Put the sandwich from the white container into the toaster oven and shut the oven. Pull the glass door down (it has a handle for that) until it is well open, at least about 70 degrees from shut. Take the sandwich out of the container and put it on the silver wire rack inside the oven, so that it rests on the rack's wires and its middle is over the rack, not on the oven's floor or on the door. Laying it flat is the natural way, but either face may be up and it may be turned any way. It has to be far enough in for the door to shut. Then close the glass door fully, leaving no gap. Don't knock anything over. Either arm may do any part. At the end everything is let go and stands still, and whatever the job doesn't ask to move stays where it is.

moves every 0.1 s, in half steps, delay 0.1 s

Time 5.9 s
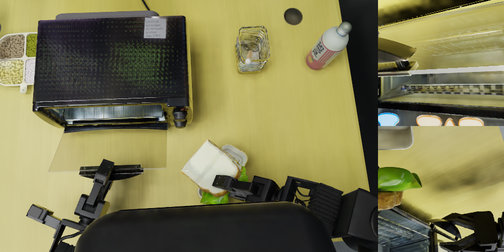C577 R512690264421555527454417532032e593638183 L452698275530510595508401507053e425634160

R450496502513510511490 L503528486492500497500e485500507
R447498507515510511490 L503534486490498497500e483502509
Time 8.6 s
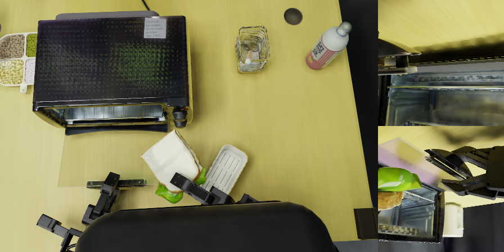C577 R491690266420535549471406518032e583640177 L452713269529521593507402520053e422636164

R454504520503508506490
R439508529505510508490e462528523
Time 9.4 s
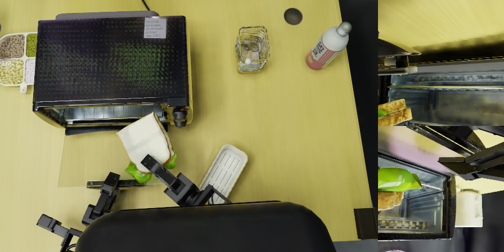C577 R473693277426526562481403517032e568649185 L452713269529521593507402519053e422636163

R460502549505512506490
R469502554504512504490e474520548
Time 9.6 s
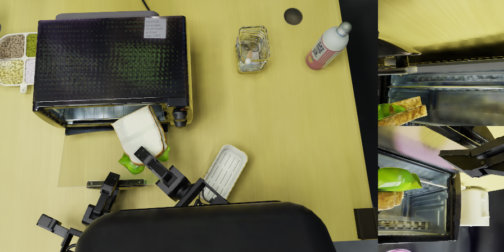C577 R469694282428523566483403516032e565651189 L452713269529521593507402519053e422636163

R472506564504512504490e481522561
R475502552504508502490
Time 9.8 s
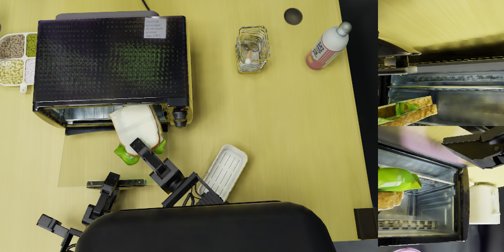C577 R466695288431522569485402516032e562653193 L452713269529521593507402519053e422636163

R477502554504510502490
R476504564504512502490e473514558
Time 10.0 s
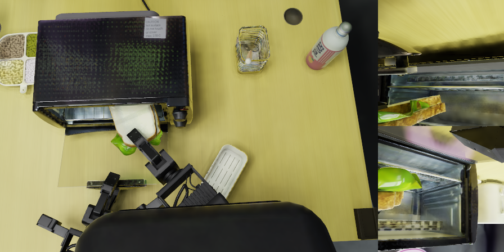C577 R464696293434521572486402515032e559654198 L452713269529521593507402519053e422636163

R481502555502510502490e489512561
R477498552504506500490
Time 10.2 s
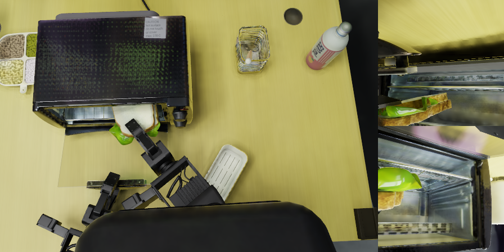C577 R462697300437520575488402516032e556655203 L452713269529521593507402519053e422636163

R477504560504508500490
R482496549504506502490
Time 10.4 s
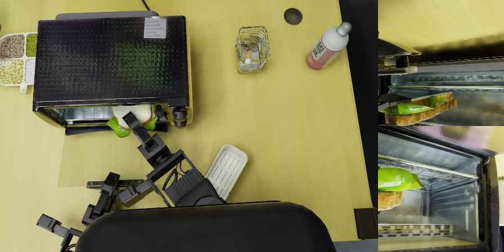C577 R460698305439519577488402515032e554656208 L452713269529521593507402519053e422636163

R482496549502504502490e491502559
R479504558502506502490e493500584
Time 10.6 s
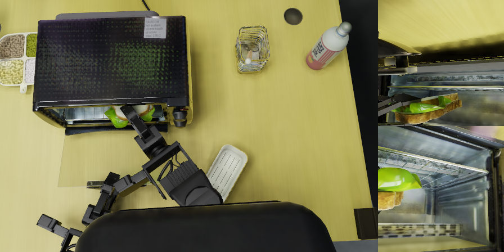C577 R459698310441519578490402516032e552656213 L452713269529521593507402519053e422636163

R475498556
R474498542504500498490
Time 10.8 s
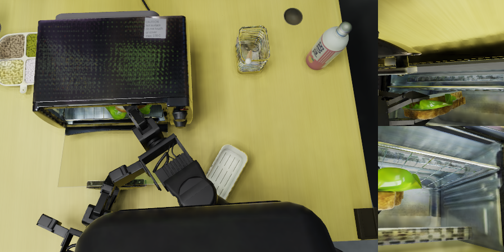C577 R457699316443518580491402516032e551656221 L452713269529521593507402519053e422636163

R484498521494500495514
R490496505489498491512
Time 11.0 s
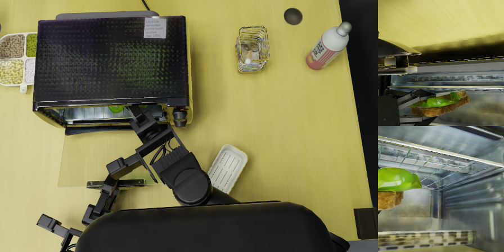C577 R456700319443520580490402517033e550656226 L452713269529521593507402519053e422636163

R500498496485500489512e520498522
R505500492485500487505e524498526
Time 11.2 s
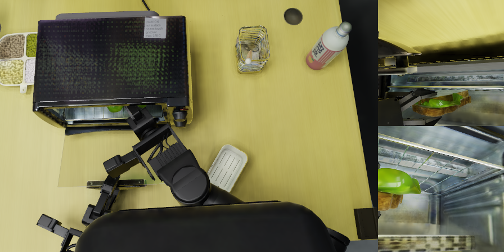C577 R455701319444527579486404523042e551656228 L452713269529521593507402519053e422636163

R503496486487496489500
R508496481485498491500
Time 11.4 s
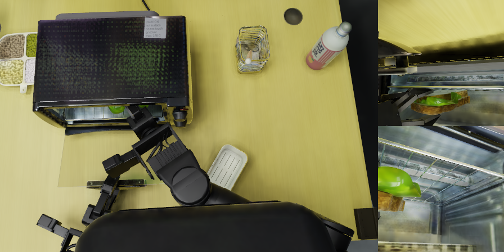C577 R456701318446534577481406528045e553656230 L452713269529521593507402519053e422636163

R516498475487500491500
R519496468489500491500e532500503
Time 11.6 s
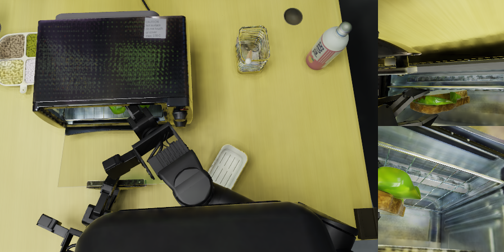C577 R457701316447541574477409534046e556656230 L452713269529521593507402519053e422636163

R528494454491498493500e546500498
R531484448496494496500
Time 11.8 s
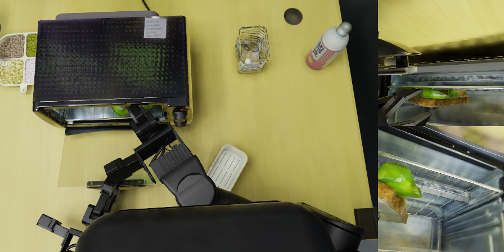C577 R460701312449546573474411538046e559656230 L452713269529521593507402519053e422636163

R535482443498490500500
R537482439498486502500
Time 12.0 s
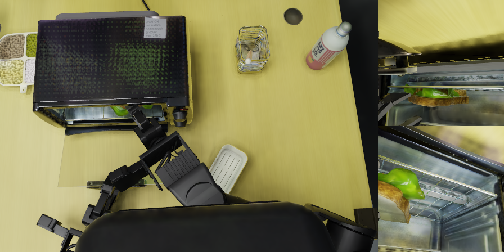C577 R464699308447547571472412538046e565656229 L452713269529521593507402519053e422636163

R535482447500486500500
R539484449500486500500
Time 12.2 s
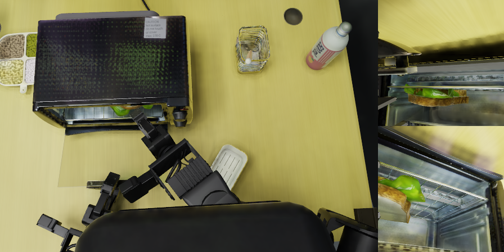C577 R467697302444547568471412537046e573655226 L452713269529521593507402519053e422636163

R543482448500484500500
R545486450500484500500
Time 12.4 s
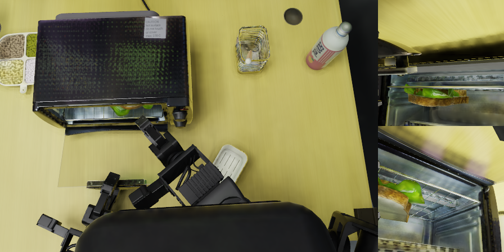C577 R471695297440547565469412535046e580653225 L452713269529521593507402519053e422636163

R550488454500486500500
R558492457500488500500
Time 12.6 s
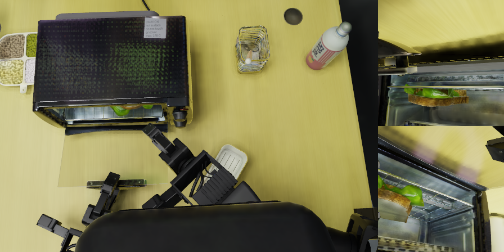C577 R476694292437547562467412533046e587651224 L452713269529521593507402519053e422636163

R558494461500490500500
R559492465500490500500
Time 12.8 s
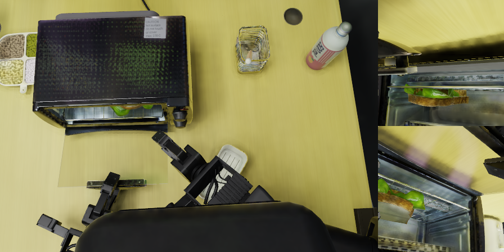C577 R482693288434547559465412532046e595647223 L452713269529521593507402519053e422636163

R559488469500490500500
R556488475500492498500
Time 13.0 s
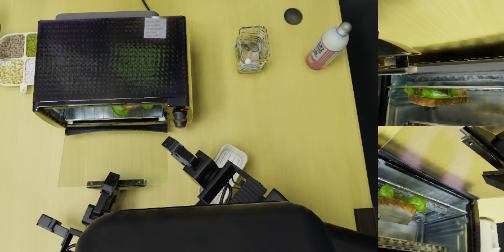C577 R488692285432547557464412530046e601643222 L452713269529521593507402519053e422636163

R534492483
R532462483500496502500
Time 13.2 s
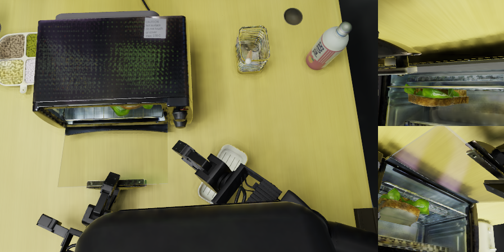C577 R493692283431547555463412529046e607639221 L452713269529521593507402519053e422636163

R540428479501494506500
R529448488
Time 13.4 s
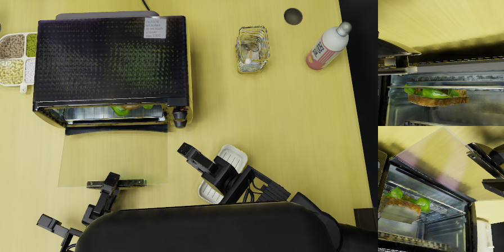C577 R497687281430547554464412529046e611635221 L452713269529521593507402519053e422636163

R508484495
R498498496
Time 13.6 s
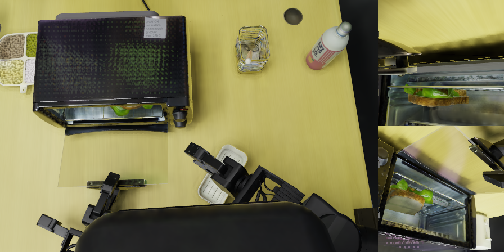C577 R499683280429546554464411528046e615631221 L452713269529521593507402519053e422636163

hold
hold
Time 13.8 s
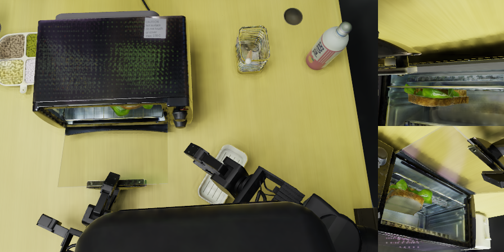C577 R499683280429546553464411528046e615631221 L452713269529521593507402519053e422636163

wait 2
L499484506502500498500
L499468512506500499500
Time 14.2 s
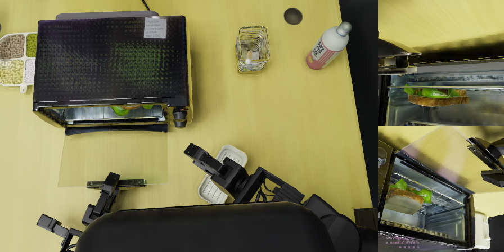C577 R499683280429545553464411528046e615631221 L452712269529520593507402519053e422636163

L496446520512500501500
L494434526516500501500
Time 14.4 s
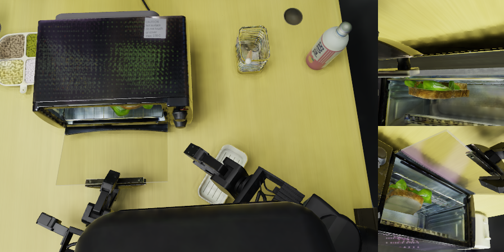C577 R499683280429545553464411528046e615631221 L453708270530518594506402517053e421635163

L491430533520500502500
L491430539522498502500
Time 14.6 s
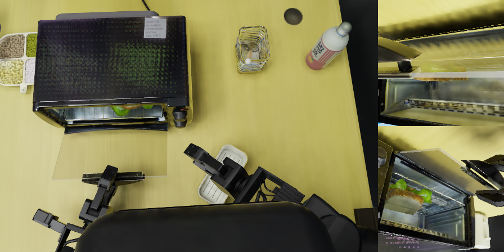C577 R499683280429545553464411528046e615631221 L453701273530512595506401511054e421634162

L490434547520498502500
L491438555518500502500
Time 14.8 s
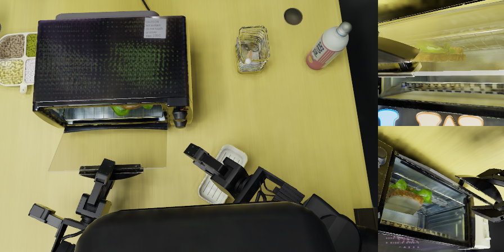C577 R499683280429545553464411528046e615631221 L453695277530505595506400503053e420635163

L491448561512500503492
L490454563506500503492
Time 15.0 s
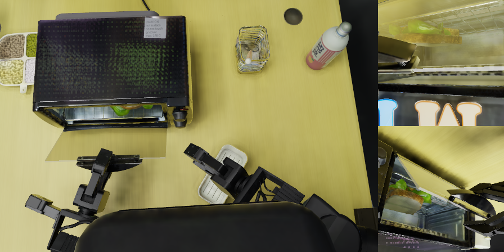C577 R499683280429545553464411528046e615631221 L452689283530500596506400498052e420636164

L493464560504500500492
L493474552502500502495
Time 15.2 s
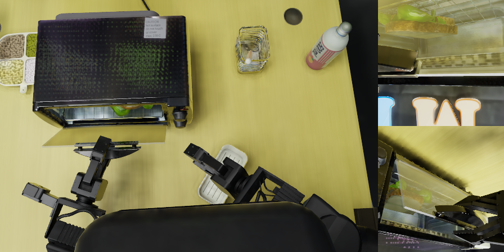C577 R499683280429545553464411528046e615631221 L452685289530499595506400497047e419637167

L493484538
L493488532
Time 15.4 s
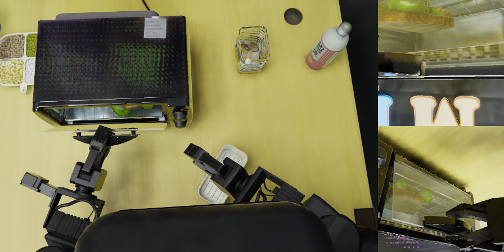C577 R499683280429545553464411528046e615631221 L452682293530499595507400497044e419639169

L494494528
L494496524
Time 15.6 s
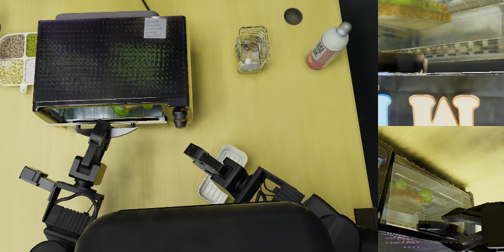C577 R499683280429545553464411528046e615631221 L452681296530499595507400497043e418640170

L494500518
L493502515
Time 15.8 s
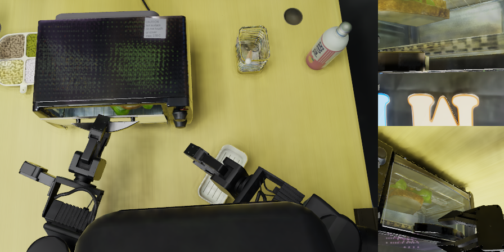C577 R499683280429545553464411528046e615631221 L452680298530498595507400496043e418641172

L493502513
L493504511
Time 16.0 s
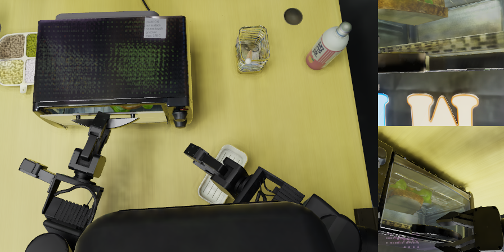C577 R499683280429545553464411528046e615631221 L452680300530498595507400496043e418641173

L495504510
L495504510
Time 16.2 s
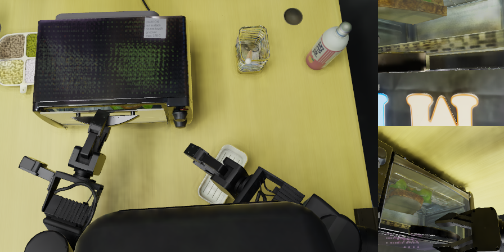C577 R499683280429545553464411528046e615631221 L451680301530498595507400496043e418642173

L495504510
L495506506
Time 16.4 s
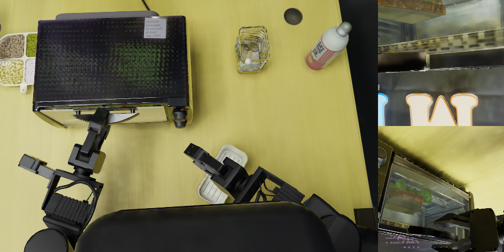C577 R499683280429545553464411528046e615631221 L451680302530498595507400496043e418642174

L496506502
L496506500
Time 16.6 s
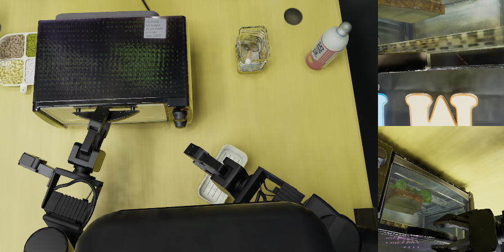C577 R499683280429545553464411528046e615631221 L451679302530498595507400496043e418643174

L496506500
L496504500
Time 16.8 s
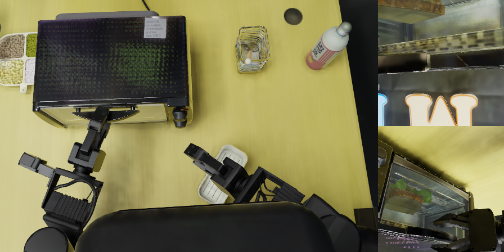C577 R499683280429545553464411528046e615631221 L451680302530498595507400496043e418643174

L498502500
hold
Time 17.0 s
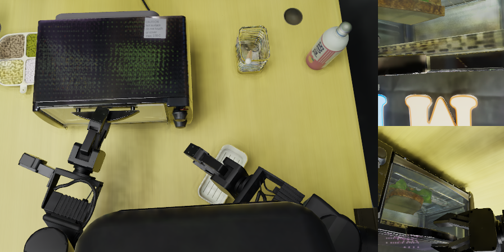C577 R499683280429545553464411528046e615631221 L451680302530499595507400496043e418642174

hold
L495500488
L490500475
L484496452496498498500
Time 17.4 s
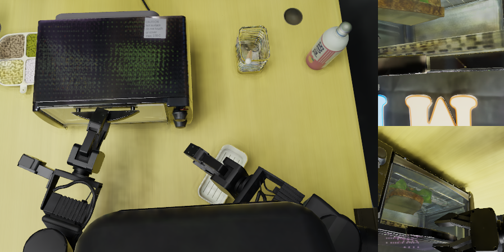C577 R499683280429545553464411528046e615631221 L450680301530499595507400496043e418642173

L480494434492498497500
L482494434482500498513
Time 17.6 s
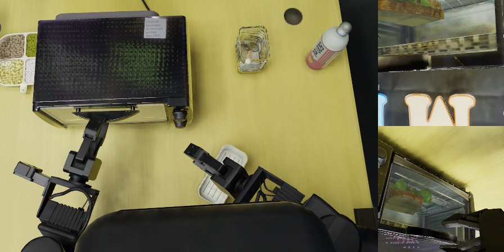C577 R499683280429545553464411528046e615631221 L449679296529500596506400498043e417638169

L483494442474500498513
L489490461482502496513
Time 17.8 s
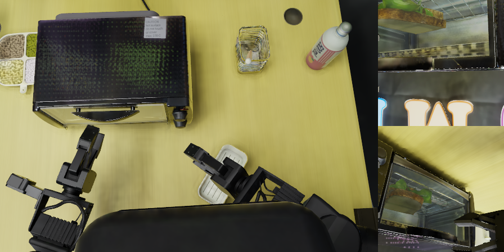C577 R499683280429545553464411528046e615631221 L446679290529507596505400506050e414633165

L494494473488502497507
L497498488e505488486
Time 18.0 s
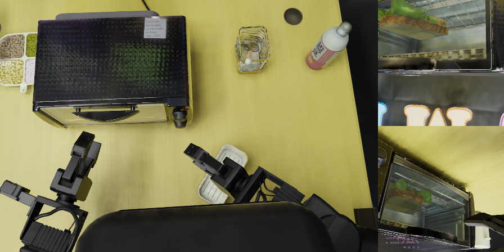C577 R499683280429545553464411528046e615631221 L445678287529512595504401511058e413629162

L501498494e509498493
hold
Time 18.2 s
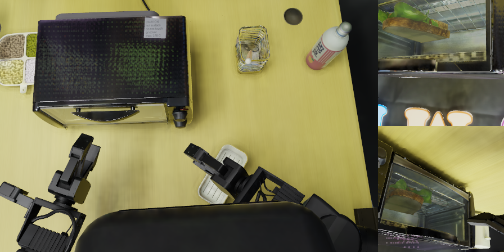C577 R499683280429545553464411528046e615631221 L445678286530514595504401513060e413628161

hold
hold
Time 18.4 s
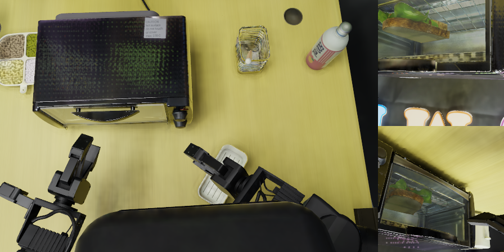C577 R499683280429545553464411528046e615631221 L445678286530514595504401513060e413628160

hold
hold
